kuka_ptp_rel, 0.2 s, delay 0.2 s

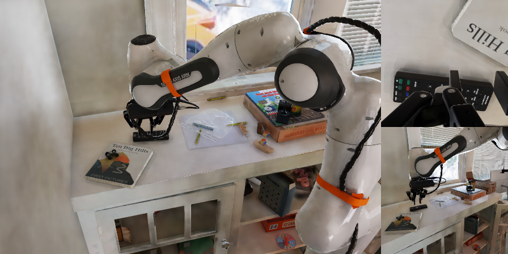R joints -8 12 24 -108 -12 129 44, 630 151 86, 17 -3 -98, 38 93 4, 37. Camera -165 555 714, 66 -49 -57, -60 -80 0

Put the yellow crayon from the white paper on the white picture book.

PTP_REL {A1 -1.39, A2 -1.02, A3 -1.17, A4 -0.71, A5 1.98, A6 -1.45, A7 0.27}
GRIP(31.4)
